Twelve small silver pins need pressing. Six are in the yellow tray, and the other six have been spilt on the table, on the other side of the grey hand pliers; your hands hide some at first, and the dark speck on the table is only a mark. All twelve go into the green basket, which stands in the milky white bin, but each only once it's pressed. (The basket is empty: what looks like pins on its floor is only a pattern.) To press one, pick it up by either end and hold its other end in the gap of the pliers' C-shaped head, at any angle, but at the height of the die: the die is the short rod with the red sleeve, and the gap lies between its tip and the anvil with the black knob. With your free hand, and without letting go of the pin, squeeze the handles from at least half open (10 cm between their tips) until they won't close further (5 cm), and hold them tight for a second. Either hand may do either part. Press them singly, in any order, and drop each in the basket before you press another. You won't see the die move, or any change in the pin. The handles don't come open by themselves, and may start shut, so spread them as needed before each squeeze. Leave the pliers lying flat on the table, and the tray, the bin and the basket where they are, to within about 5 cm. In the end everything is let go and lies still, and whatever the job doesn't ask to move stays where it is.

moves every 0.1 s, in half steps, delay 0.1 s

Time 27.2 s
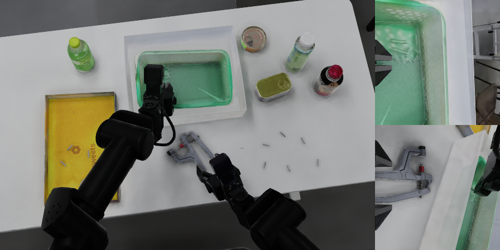C575 R515835315460564565585500552043e592770220 L485830369515571569599490489014e445752261

R500498500500500500474 L493446473492494499505
R498498500500500500485 L490456481496496499500
R498498500500500500495 L480468471490492499500
L474464454484486498500
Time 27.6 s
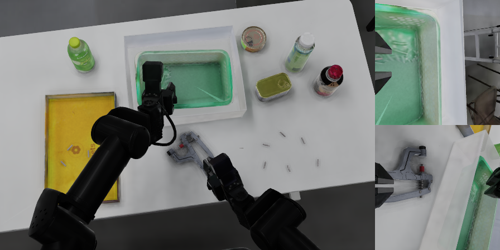C575 R515835315460564565585500553004e592770220 L484822365512574566599490493024e438753259

L471450458484486498500e453498486
R500500500 L462468451482486498500e456500482
R500502498 L450480447484486500500
R502502496 L449488445484486500500
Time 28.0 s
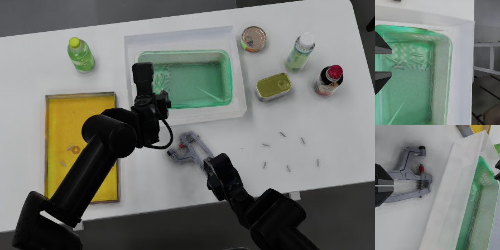C575 R515835315460564565585500553003e592770220 L478814356507581558599488505024e431753255

R502504496 L449502441482486500500
R502504498 L447508445482486500500
R502506498500502500500 L445512443482486500500
R502508496 L445518445482486500500
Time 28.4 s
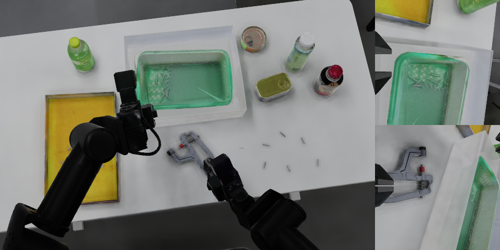C575 R515835315460564565585500552003e592770220 L468813345502588548598489517024e425755249

R502508496 L444524446482486498500
R502508498 L444526446482484500500
R502508498 L442528446482484500500
R501510496 L446530447482486498500
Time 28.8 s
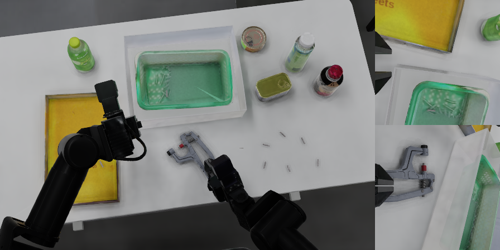C575 R515836314461564566586500552003e592770219 L458817335498593536595491528024e420757244

R501508496 L442530448482486500500
R499510496 L444532450482486500500
R498510498 L446534451482484500500
R498510498 L450530453484486502500
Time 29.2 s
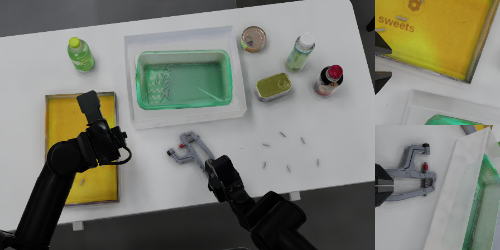C575 R516837314461564566586500551003e591770219 L448822325497597524592493539024e417757239

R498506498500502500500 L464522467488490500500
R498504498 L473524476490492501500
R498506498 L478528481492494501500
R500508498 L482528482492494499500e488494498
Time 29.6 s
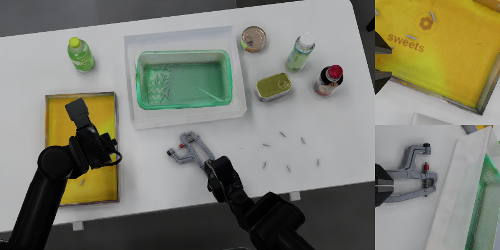C575 R515838314461564566586500551003e591770219 L442827320495599516589497545024e415758237

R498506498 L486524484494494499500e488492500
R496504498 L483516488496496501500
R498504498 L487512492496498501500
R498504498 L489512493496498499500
